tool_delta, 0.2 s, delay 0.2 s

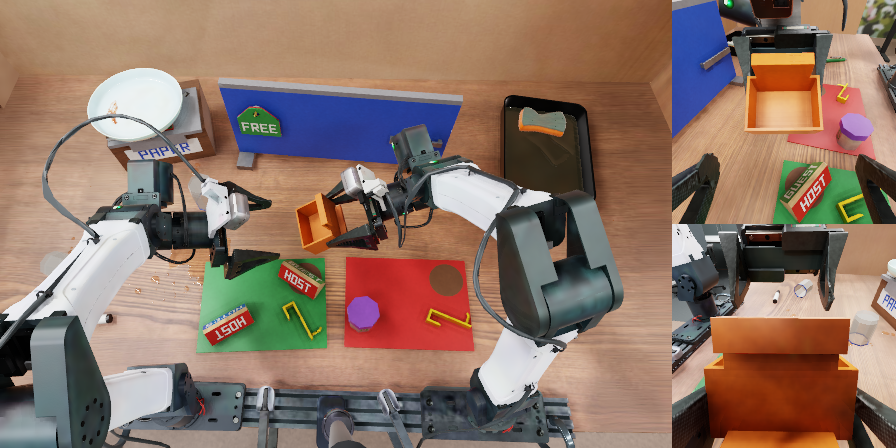R -4 644 328, -94 27 -20, -21 2 98, 76. L -108 625 304, 92 34 19, 21 -1 -98, 95. Camera 799, 1 89 45, 100 -1 0

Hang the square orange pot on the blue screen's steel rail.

R500500500500500500459 L503498506499501500500
